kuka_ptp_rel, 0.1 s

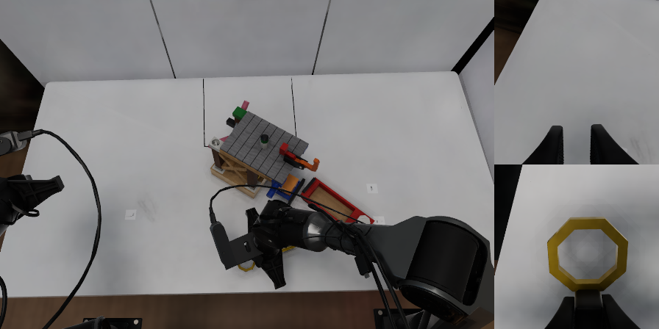R joints 59 106 -59 3 43 -52, 160 -13 59, -3 9 -100, 94 33 0, 13. L joints 15 48 -54 3 55 -4, 238 378 313, 66 21 -72, 30 -95 0, 15. Camera 1 4 861, 43 1 -90, -3 -100 -2

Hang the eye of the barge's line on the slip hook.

R: PTP_REL {A1 -1.83, A2 -2.59, A3 1.34, A4 2.41, A5 0.90, A6 -4.35}
R: GRIP(0.1)
